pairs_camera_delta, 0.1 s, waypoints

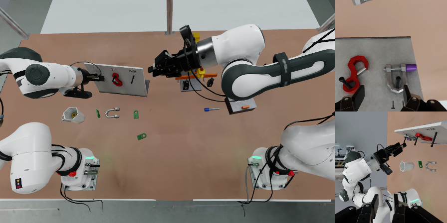R -53 -148 570, -90 19 40, 44 28 85, 30. L -391 -186 836, 7 -19 98, -99 -12 5, 67. Camera 935, -1 -36 -93

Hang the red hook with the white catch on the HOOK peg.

R: position x=+0 y=+0 z=+0 rotation rx=-0.6 ry=+0.2 rz=+0.0 grip=+1 | L: position x=+41 y=-10 z=-4 rotation rx=+1.6 ry=-0.6 rz=-0.7 grip=+1
